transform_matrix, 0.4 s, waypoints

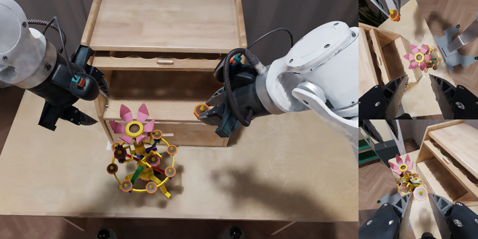R 396 -99 393, 28 56 -78, 89 -46 -1, 34. L 393 110 420, 17 -30 -94, -88 39 -28, 50. Camera 94 -45 861, 52 -1 -85, -1 -100 0
right matrix: 0.361 0.890 0.279 0.396 0.693 -0.456 0.558 -0.099 0.624 -0.009 -0.781 0.393; gripper: 0.034
left matrix: -0.450 -0.876 0.172 0.393 -0.871 0.389 -0.300 0.110 0.196 -0.285 -0.938 0.420; gripper: 0.050

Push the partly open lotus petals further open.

right matrix: 0.381 0.877 0.292 0.392 0.691 -0.481 0.540 -0.041 0.614 -0.004 -0.789 0.408; gripper: 0.000
left matrix: -0.450 -0.876 0.174 0.393 -0.872 0.388 -0.299 0.174 0.194 -0.286 -0.938 0.419
